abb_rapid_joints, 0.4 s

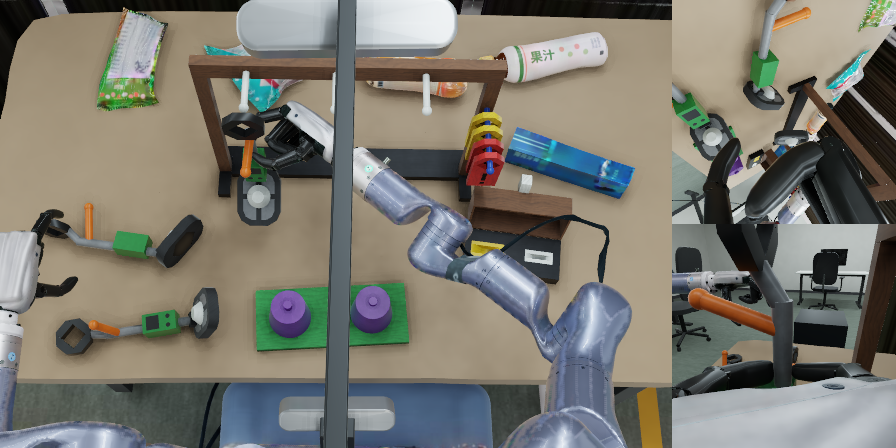R joints 53 -116 70 -70 -162 -7 98, 473 129 215, -23 97 -9, 97 24 0, 12, tips -9 97 122, -23 102 146, -27 73 96, -43 81 86, -57 79 69. L joints -4 -71 -6 -90 87 88 3, 331 388 176, 50 -64 -59, 83 15 54, 84, tips 27 68 141, 42 140 148, 37 72 86, 53 78 76, 67 77 62. Camera -72 0 1278, 38 0 -93, 1 -100 0
T_ROB_R: MoveAbsJ [53.5,-115.7,69.7,-69.5,-162.0,-7.4,98.0], vmax, fine, tool0;
T_ROB_R: g_MoveTo 12.0;
T_ROB_R: Set_thumb [-8.5,96.7,121.7];
T_ROB_R: Set_index [-23.5,102.4,146.2];
T_ROB_R: Set_middle [-26.9,72.7,96.3];
T_ROB_R: Set_ring [-43.3,80.7,86.1];
T_ROB_R: Set_little [-56.7,78.9,69.4];
T_ROB_L: MoveAbsJ [-4.0,-71.0,-5.7,-89.9,86.9,87.7,2.9], vmax, fine, tool0;
T_ROB_L: g_MoveTo 84.2;
T_ROB_L: Set_thumb [27.4,68.1,141.1];
T_ROB_L: Set_index [42.3,140.1,147.9];
T_ROB_L: Set_middle [37.3,72.0,85.6];
T_ROB_L: Set_ring [53.1,78.4,76.5];
T_ROB_L: Set_little [66.7,76.7,62.2];

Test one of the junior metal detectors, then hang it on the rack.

T_ROB_R: MoveAbsJ [53.6,-115.7,70.2,-69.8,-162.0,-7.0,98.1], vmax, fine, tool0;
T_ROB_R: g_MoveTo 0.0;
T_ROB_R: Set_index [-23.4,101.5,145.7];
T_ROB_R: Set_middle [-26.9,72.7,96.2];
T_ROB_L: g_MoveTo 87.4;
T_ROB_L: Set_index [42.4,139.8,147.9];
